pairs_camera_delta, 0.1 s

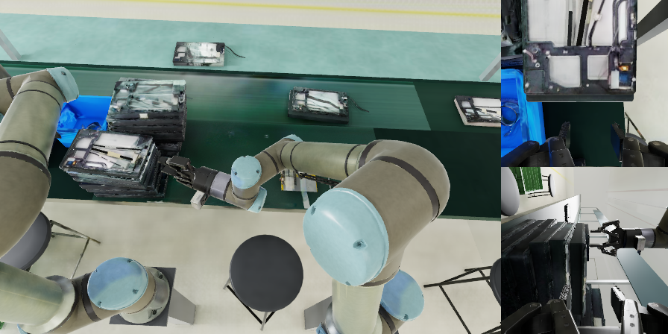R -263 -6 877, -93 -33 18, 2 -52 -85, 50. L -613 -76 879, -2 52 85, -12 85 -52, 49. Camera 927, 2 -52 -85

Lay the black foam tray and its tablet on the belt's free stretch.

R: position x=-40 y=-6 z=+17 rotation rx=-0.2 ry=+0.2 rz=+0.2 grip=-1 | L: position x=+0 y=+0 z=+0 rotation rx=-0.1 ry=+0.1 rz=+0.0 grip=+1
